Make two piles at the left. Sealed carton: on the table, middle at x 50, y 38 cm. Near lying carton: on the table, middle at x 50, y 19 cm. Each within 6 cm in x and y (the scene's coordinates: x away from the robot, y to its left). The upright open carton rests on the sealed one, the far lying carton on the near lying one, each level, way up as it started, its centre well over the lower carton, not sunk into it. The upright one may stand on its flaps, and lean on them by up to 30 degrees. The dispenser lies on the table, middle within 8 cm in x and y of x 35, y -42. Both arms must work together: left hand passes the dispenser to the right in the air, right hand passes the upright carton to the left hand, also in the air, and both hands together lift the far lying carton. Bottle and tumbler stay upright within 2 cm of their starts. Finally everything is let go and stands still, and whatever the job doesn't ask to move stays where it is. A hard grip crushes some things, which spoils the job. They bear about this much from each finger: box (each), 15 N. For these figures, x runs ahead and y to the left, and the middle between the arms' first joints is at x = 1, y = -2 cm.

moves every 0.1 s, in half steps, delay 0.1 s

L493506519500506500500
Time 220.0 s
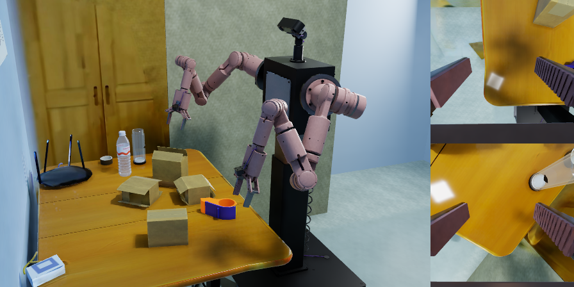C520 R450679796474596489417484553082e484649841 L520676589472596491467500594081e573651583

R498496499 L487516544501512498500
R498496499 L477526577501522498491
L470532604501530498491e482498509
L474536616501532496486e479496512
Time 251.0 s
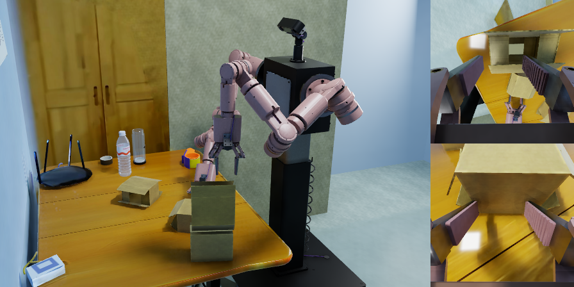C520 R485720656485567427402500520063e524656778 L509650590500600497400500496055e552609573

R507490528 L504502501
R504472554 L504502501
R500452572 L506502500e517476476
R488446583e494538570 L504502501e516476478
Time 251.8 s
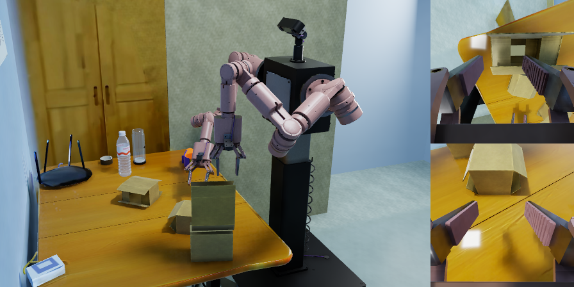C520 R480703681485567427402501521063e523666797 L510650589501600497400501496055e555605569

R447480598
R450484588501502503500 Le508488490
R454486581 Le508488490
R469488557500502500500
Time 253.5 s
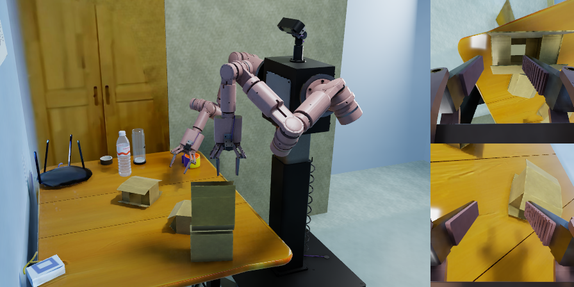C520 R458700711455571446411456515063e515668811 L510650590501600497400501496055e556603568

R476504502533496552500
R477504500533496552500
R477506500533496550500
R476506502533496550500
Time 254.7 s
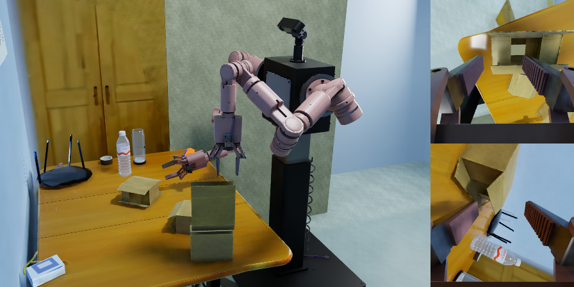C520 R442703713407525474485408464063e524666798 L510650590501600497400501496055e556603568

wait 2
R490502499
R480504495
R471504492
R463506489500498500500
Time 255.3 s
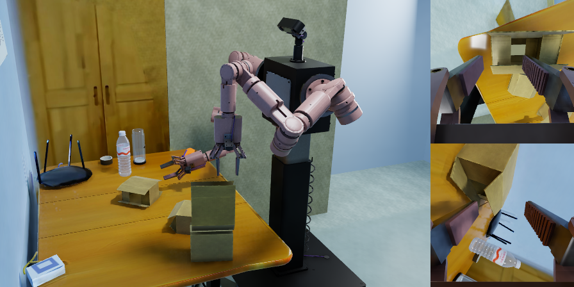C520 R440703712407525473485408464063e523665797 L510650590501600497400501496055e556603568

R463508489
R465508492
R465506492
R465506490
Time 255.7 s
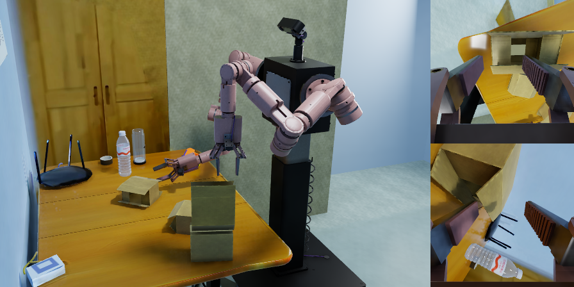C520 R432705710407525472486408464063e519663793 L510650590501600497400501496055e556603568

R473506493
R481504493
R491502497500500500460
R498498499500500500460
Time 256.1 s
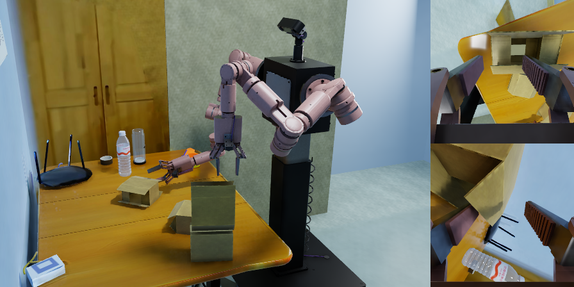C520 R426706709407525473485408464051e516661790 L510650590501600497400501496055e556603568

R500496500500500500460
R501496498500500500474
R503496499500500500488 L488494515502502507500
R503494499 L479488531502506513500
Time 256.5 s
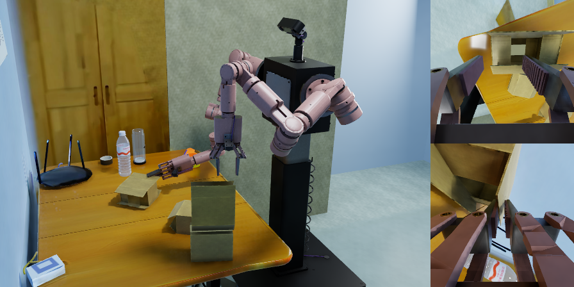C520 R426705708407525472486408464003e516661790 L509650591499600497400499496055e555603568

R501496498 L463486557500510523500
R500498500 L449484579502512530500
R501498503503490499500 L445496591503516535500
R502498505505482498500 L440508598503518539500
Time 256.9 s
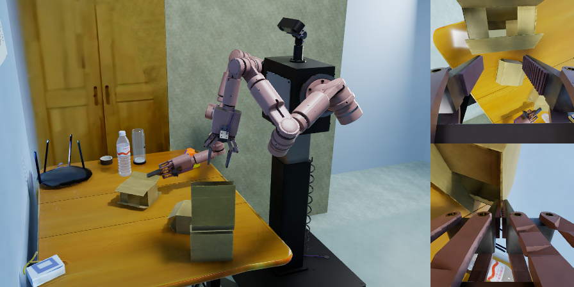C520 R427704707408525471486408464002e515661792 L500646604479598499402479503055e553606571

R500500513504474499500 L443528596504518537500
R499500510506464500500 L444542593503516535500e494584536
R495500513506462500500 L450556586501516532505e506596538
R495498513504462499500 L454568583502516530505
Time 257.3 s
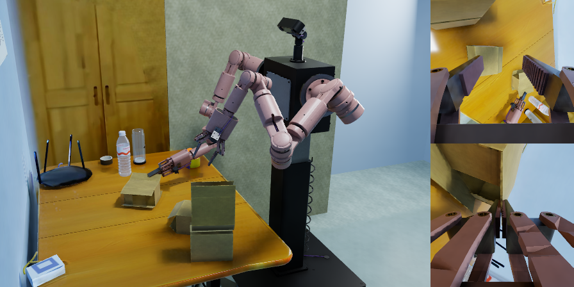C520 R427704708417528452494410458002e507663811 L485652624452587505414451514055e552620577

R494500511504462501500 L456574582502514530505
R492498510501464503500 L459578581503514529500
R493498508502464501500 L459580579503514529500
R494500506502462501500 L460578577503514529500e566604549
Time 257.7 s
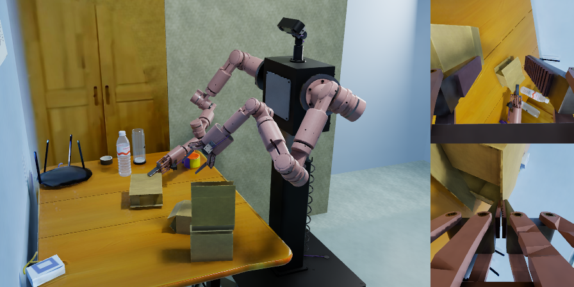C520 R428704709435529429507410456002e493656828 L474666642432572513431431522060e559640584

R490498505499462502500 L460578577503514529500e572600559
R493500502500462500500 L458578578503512529500
R494502500502464501500 L458580576500512530500
R494500500501466503500 L458578576502512530500e565562574
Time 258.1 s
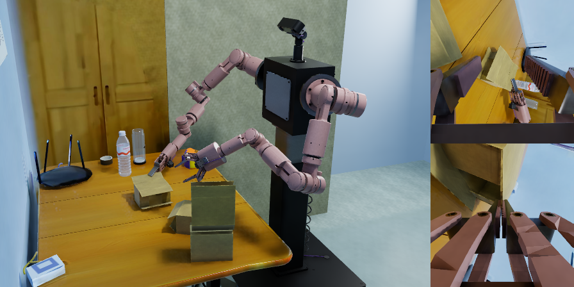C520 R428704708464529412521410462002e486649833 L462683662417550524456415529060e574660598

R494500498500476500500 L462574571501512526500e557554586
R494500498500484500500 L465568564503510522500
R499498497500492500500 L473546546503506516500
L486534527501504509500
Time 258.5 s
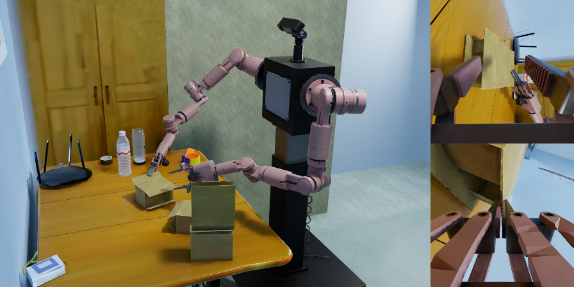C520 R427704709475529408527410465002e484647831 L455696675412536531474408530060e583669612

L492514512
L497504501
hold
hold
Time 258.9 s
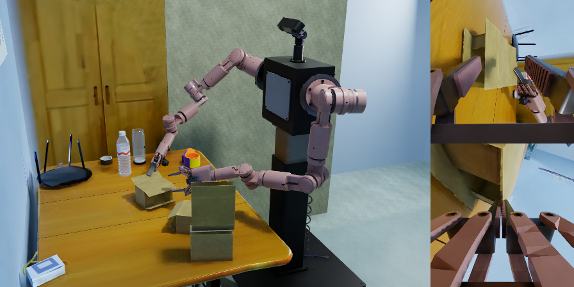C520 R427704708476529408526410465002e483647831 L453699678411533532477408530060e585671619

L492506497
L486512493501502498500
L476514496e477492500
L468516501499502497500
L468514506
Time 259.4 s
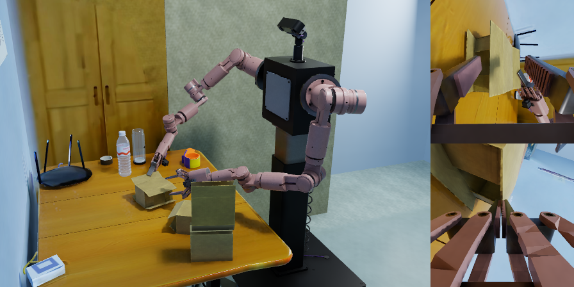C520 R427704708476529408526410465002e483647831 L450702677412534533476408530060e582670620

L466508511e485494550
L468510512e489492562
L469510515
L475508510
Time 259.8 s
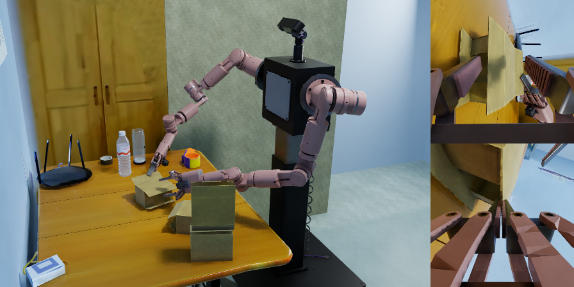C520 R427704708476529408526410465002e483647831 L442705680413535534475408531060e577667629

L480504508
L490500503502500501460
L499496502502500501460
L503498499500500500460
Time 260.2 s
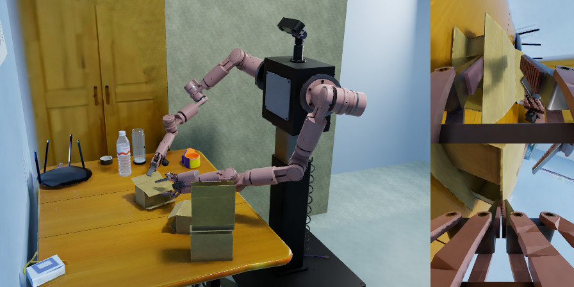C520 R427704708476529408526410465002e483647831 L439705680412534534476408530039e575666635

L504498499500500500476
L506494500500500500491
L507494498
L505498498
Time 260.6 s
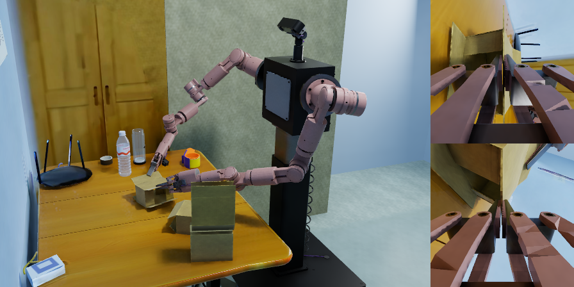C520 R427704708476529408526410465002e483647831 L440704681412534534476408530003e576666633

L504498499
hold
hold
hold
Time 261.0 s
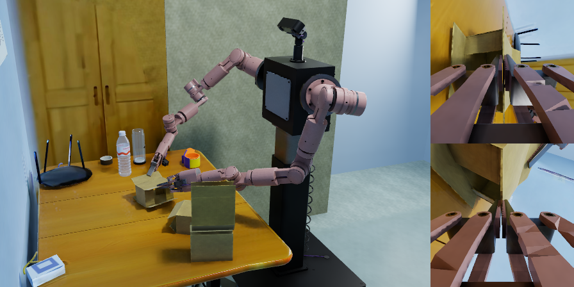C520 R427704708476529408526410465002e483647831 L441703680412534534476408530003e576667630

hold
R501486498 L501486496
R502472494 L504472495
R505452491499496502500 L508452494497498501500
R508434488 L512436491
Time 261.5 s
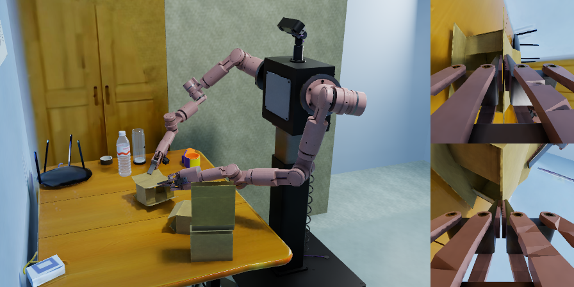C520 R428700707476529407526410465002e481644832 L442699679412534533475408530003e575667624

R510430482501496503500 L517432487500498500500
R517430476502494501500 L522430478500496500500e501496456
R523436464500492500500 L532438469499494502500e515502463
R529442453499492502500 L537446460499492502500
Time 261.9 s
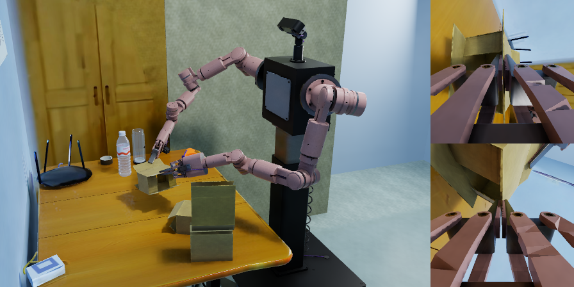C520 R431685703479529407528410466002e473632834 L446684675411534530475408529003e574666613

R539460444499492502500 L547466451500494500500
R546472436499490502500 L553478445500494500500
R548486430500490500500 L555492439500490500500
R549492426500490500500 L558498438500490500500e569516480
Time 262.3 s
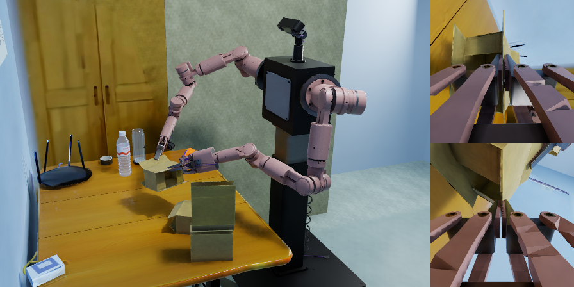C520 R440678688486529405531410468002e469624824 L458676662409533524474407527003e584667603

R553496428500490500500 L561504435499492497500
R553498428500490500500 L559504434501492498500
R551498427500490500500 L559504436500490500500
R553498428500490500500 L559504436500490500500e581504488
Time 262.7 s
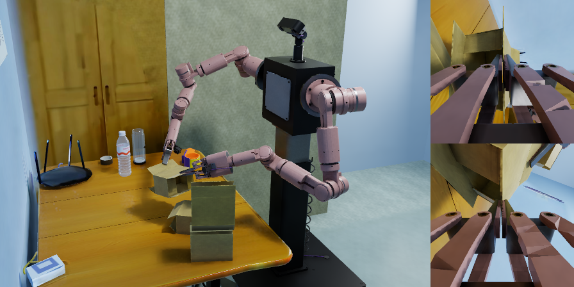C520 R450677675492529405533410470002e470623812 L469676650408533518472408526003e597669598

R553498428500490500500 L561504436501492498500
R554498426500490500500 L559504434501490498500
R547498434498492499500 L553504440500490500500
R541498442498492499500 L548504449498492499500
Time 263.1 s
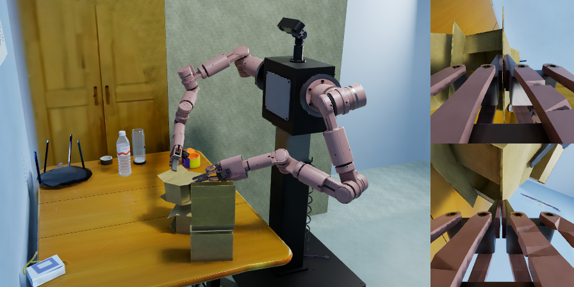C520 R461677659499529404535410472002e474624798 L481676636406533512470408523003e613668594

R529498459 L534504463
R520498473500498500500 L522504478501498498500
R511500487 L510502489
R503500497
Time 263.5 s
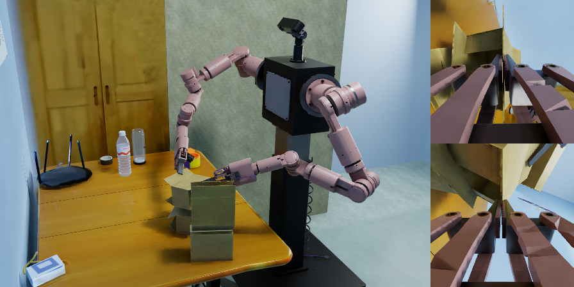C520 R466677651502529404535410473002e478625790 L488676629406534508468408523003e622666592

Le506502508
Le506502508
hold
hold
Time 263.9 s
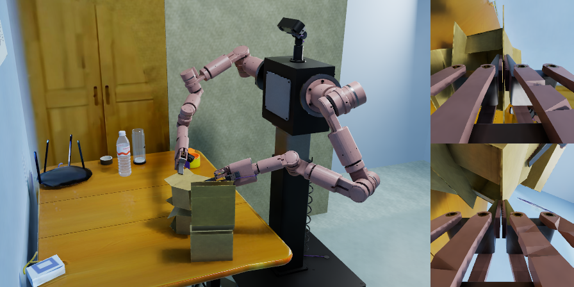C520 R466677651502529404535410473002e478626790 L488676628406534508468408523003e623666593

hold
R500512500 L502510501
R502522501 L503522499
R503524499 L503526499
R503522499 L501524498
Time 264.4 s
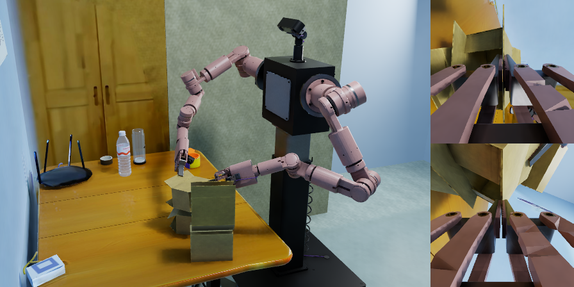C520 R466680651502529404536410474002e480628789 L488679629406534509469408523003e624666594

R502520501 L501520498
R500516500 L501516498
R500508500 L500510500
hold
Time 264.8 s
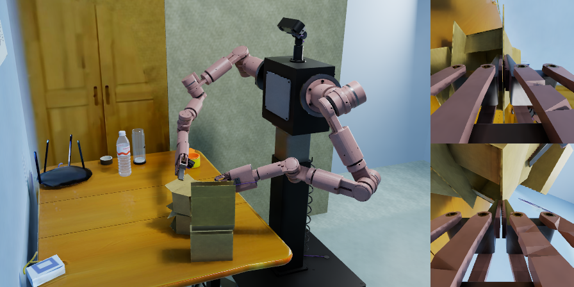C520 R467683651502529404536410474002e482631788 L488682628406534509469408523003e626667596

hold
hold
R500500500500500500526 L500500500500500500526
R500500500500500500526 L500500500499500502526
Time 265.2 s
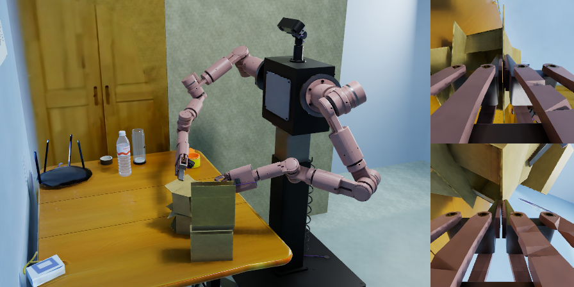C520 R467684651502529404535410474007e482631788 L488683628406534509469408523007e626667596

R500500500500500500517 L500500500500500500517
hold
hold
hold
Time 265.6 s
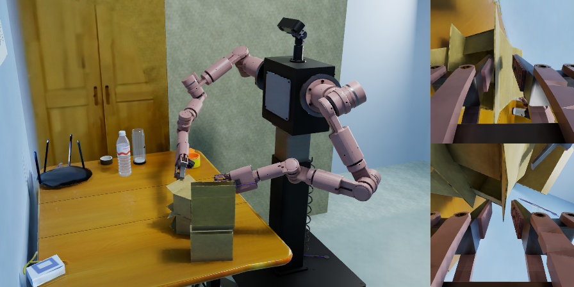C520 R467684651502529404535410474027e482631789 L489684628406535508468408522027e627667596

hold
R500494517 L518494498
R498490535 L535488497
R497486558 L557484495
R497480575 L572478494
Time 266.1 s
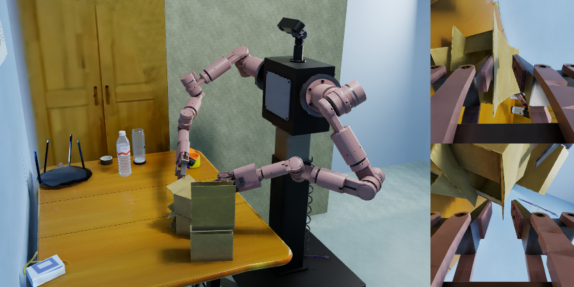C520 R468682658502529404535410474027e477629796 L495680627406534508469408522027e633665596

R496484560 L559484495
R496490541 L542490496
R497494520 L522498499
R498500506 L506502500
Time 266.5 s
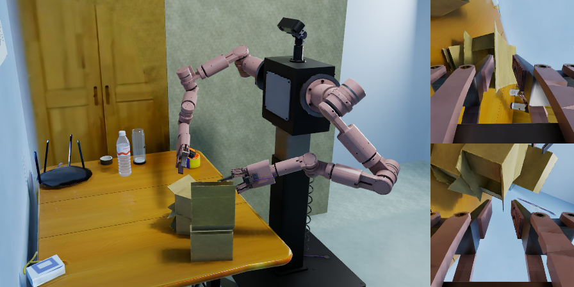C520 R467679667503529404535410474027e472625806 L505677627406534508468408522027e643661597

hold
hold
hold
hold
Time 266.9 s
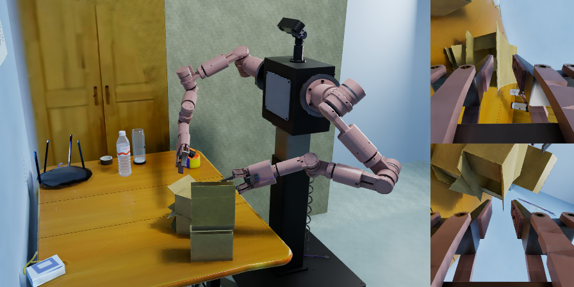C520 R467679667503529404536410474027e472625806 L505678627406534508468408522027e644660597

hold
hold
hold
hold
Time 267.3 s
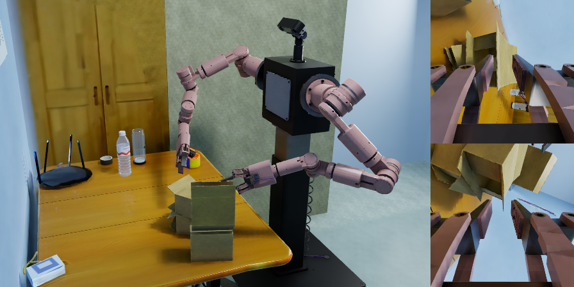C520 R467679667503529404536410474027e472625806 L505678627406534508468408522027e644660597

hold
hold
hold
hold
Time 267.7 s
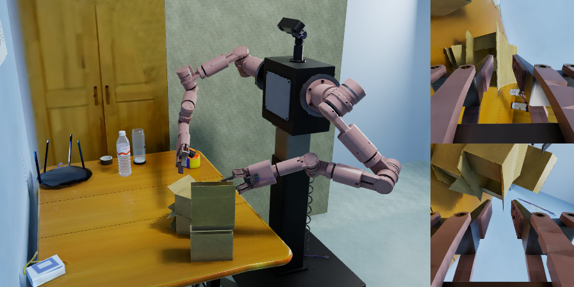C520 R467679667503529404536410474027e472625806 L505678627406534508468408522027e644660597

done
